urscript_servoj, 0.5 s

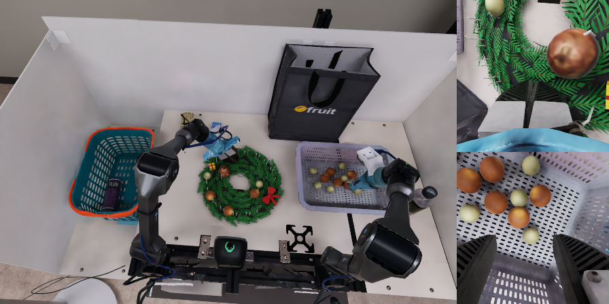R joints -32 79 -54 11 52 -58, 281 -409 116, 34 -3 -94, 37 -91 17, 55. L joints -15 121 -83 -44 56 -1, 385 43 33, -1 -60 -80, -19 79 -58, 0. Camera -136 42 974, 51 3 -86, 6 -100 1
servoj([-0.5514, 1.3814, -0.9418, 0.1880, 0.9026, -1.0180]) # right
rq_move(107) # right
servoj([-0.2673, 2.1103, -1.4473, -0.7710, 0.9740, -0.0145]) # left
rq_move(255) # left

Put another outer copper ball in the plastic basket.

servoj([-0.0371, 1.1698, -0.9335, 0.1004, 1.1337, -0.5755]) # right
rq_move(106) # right
servoj([-0.2677, 2.1473, -1.4163, -0.7427, 0.9422, -0.0094]) # left
